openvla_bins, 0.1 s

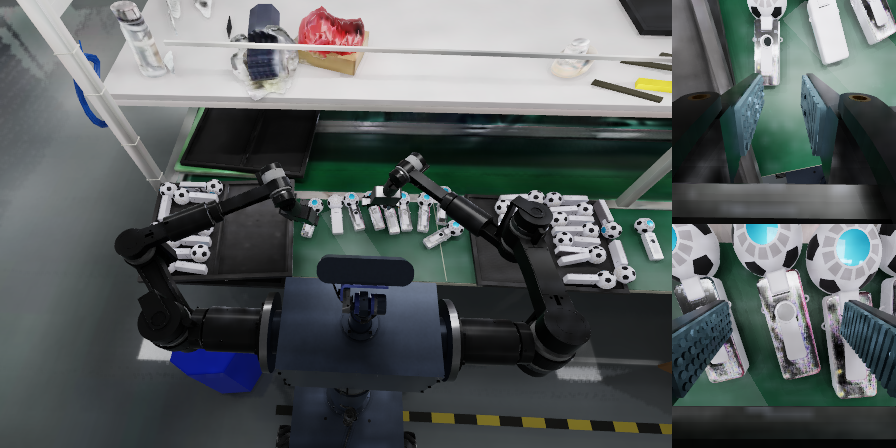R 163 -67 1467, -6 20 98, 100 3 6, 73. L -100 -11 1306, 10 15 98, 97 22 -13, 26. Camera 1321, -1 -50 -86

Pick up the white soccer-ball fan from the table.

156 135 127 118 138 153 228 128 128 128 128 128 128 87
